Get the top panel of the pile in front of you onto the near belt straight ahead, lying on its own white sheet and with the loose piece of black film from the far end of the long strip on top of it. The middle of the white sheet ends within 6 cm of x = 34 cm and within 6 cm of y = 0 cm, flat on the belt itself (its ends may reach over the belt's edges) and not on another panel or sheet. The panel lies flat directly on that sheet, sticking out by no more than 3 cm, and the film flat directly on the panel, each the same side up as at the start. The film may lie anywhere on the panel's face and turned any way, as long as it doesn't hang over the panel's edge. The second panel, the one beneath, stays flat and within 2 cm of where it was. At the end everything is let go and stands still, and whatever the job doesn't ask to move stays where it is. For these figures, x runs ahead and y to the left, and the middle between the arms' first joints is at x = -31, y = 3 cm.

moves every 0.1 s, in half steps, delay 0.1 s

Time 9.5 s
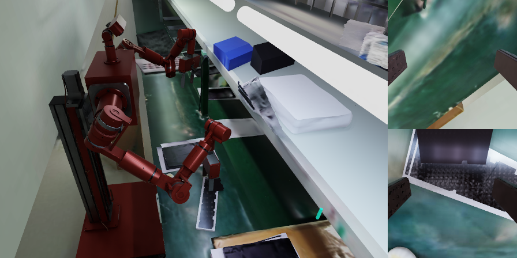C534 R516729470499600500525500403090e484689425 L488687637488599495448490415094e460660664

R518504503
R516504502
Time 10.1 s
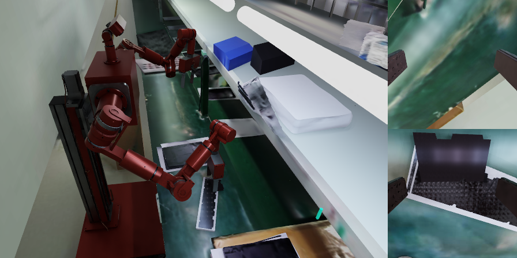C534 R521731471499600500522501403093e485688426 L488687637488599495448490415094e460660664

R508504501
R508504501
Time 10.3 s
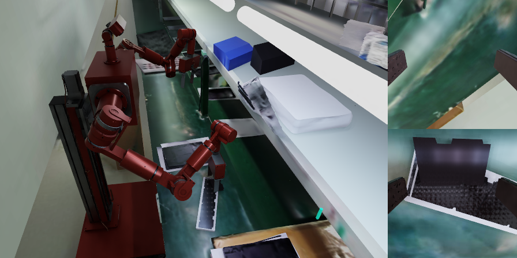C534 R522731471499600500522501403093e486688426 L488687637488599495448490415094e460660664

R508504501
R506504501e495504509
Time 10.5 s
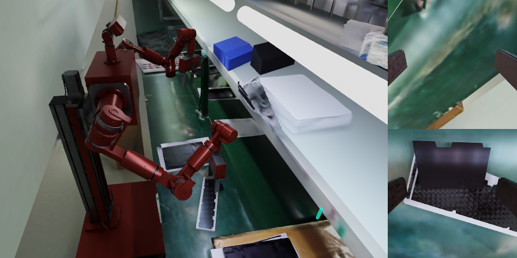C534 R522731471499600500522501403093e486688427 L488687637488599495448490415094e460660664

R506504501e494506511
R506502503
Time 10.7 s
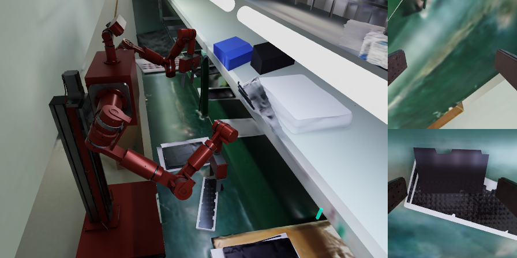C534 R524731471500600500523500403093e486688428 L488687637488599495448490415094e460660664

R504502501
R504502501
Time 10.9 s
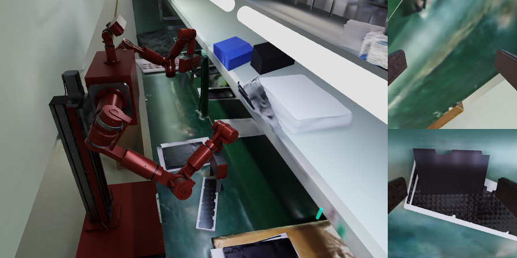C534 R524732471500600500523500403093e486688428 L488687637488599495448490415094e460660664

R504502501
R504504501
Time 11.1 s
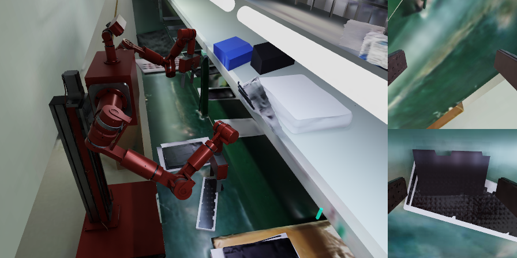C534 R524732471500600500522500403093e486688428 L488687637488599495448490415094e460660664

R504504501
R504502501
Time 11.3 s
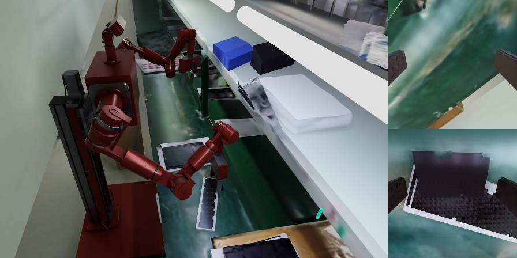C534 R524733472500600500522501403093e486688428 L488687637488599495448490415094e460660664

R504502501
R504502501
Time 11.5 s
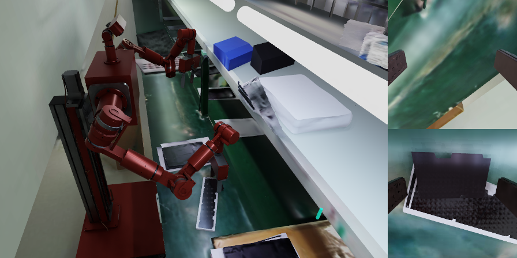C534 R525733472499600500522501403093e486688428 L488687637488599495448490415094e460660664

R506502501
R506502501
